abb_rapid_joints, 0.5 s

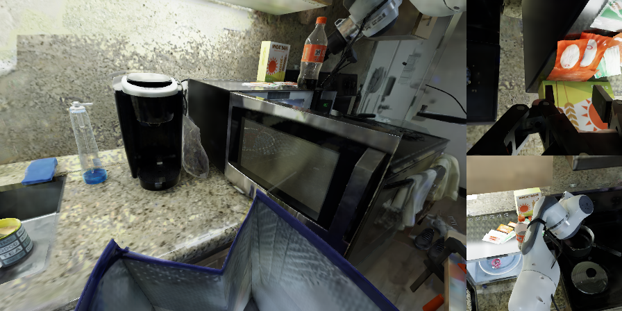R joints 10 38 -58 -72 73 117 -59, 777 -302 356, 68 15 -72, -12 99 9, 44. Camera 338 583 365, 61 -66 -43, -71 -70 7
MoveAbsJ [10.2,38.4,-58.2,-71.7,72.5,116.7,-58.7], vmax, fine, tool0;
g_MoveTo 44.2;

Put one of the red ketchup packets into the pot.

MoveAbsJ [7.1,41.7,-55.8,-66.3,74.2,114.5,-56.4], vmax, fine, tool0;
g_MoveTo 44.4;
